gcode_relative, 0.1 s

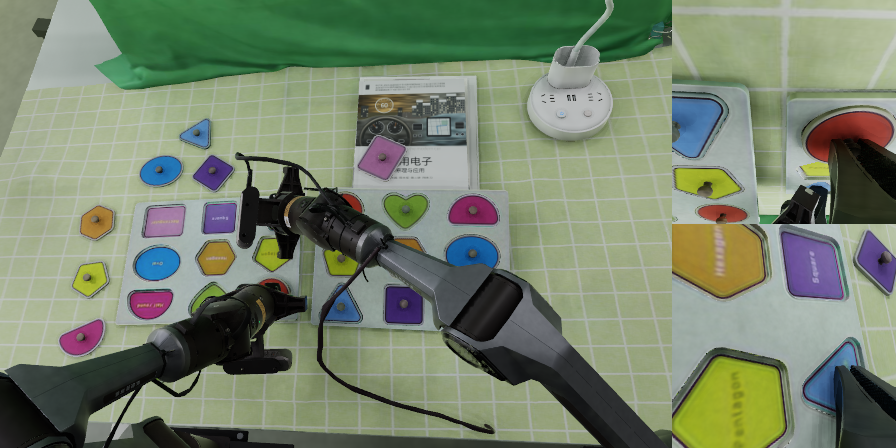R 394 224 16, 40 54 -74, 90 -8 43, 4. L 242 214 27, 47 2 -88, -3 100 0, 12. Camera 1 -5 837, 41 13 -90, 6 -99 -12

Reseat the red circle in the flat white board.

T2 G91 G1 X0.0 Y0.0 Z0.0 A0.0 B0.0 C0.0 S9.9
